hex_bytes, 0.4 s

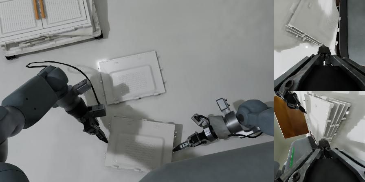R 136 1122 88, -83 41 -37, 42 91 8, 0. L -111 1126 120, 53 62 -58, 12 -73 -67, 0. Camera 1182, 0 96 26, 100 0 0

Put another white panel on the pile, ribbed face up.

7CD7807667BC7E2744FFF7F087074086982484CFFF
